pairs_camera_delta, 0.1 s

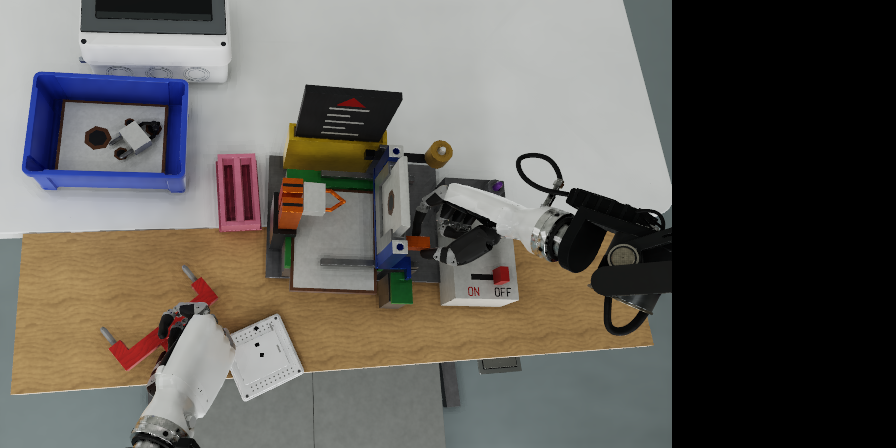R 104 26 710, -91 42 6, -37 -86 34, 16, tips -110 118 150, -123 161 166, -106 114 121, -122 112 104, -143 110 95. L -189 147 706, -37 4 93, 73 -60 32, 39, tips 48 107 187, 51 181 197, 52 125 145, 71 129 131, 93 133 126. Camera 774, 17 -29 -94

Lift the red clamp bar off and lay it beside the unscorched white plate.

R: position x=+0 y=+0 z=+0 rotation rx=+0.0 ry=+0.0 rz=+0.1 grip=-16 thumb thumb_x=+0 thumb_y=+0 thumb_z=+0 index index_x=+0 index_y=+0 index_z=+0 ring ring_x=+0 ring_y=+0 ring_z=+0 | L: position x=-1 y=-1 z=+1 rotation rx=-0.3 ry=+0.3 rz=-1.0 grip=-39 thumb thumb_x=+0 thumb_y=+0 thumb_z=+0 index index_x=+0 index_y=+0 index_z=+0
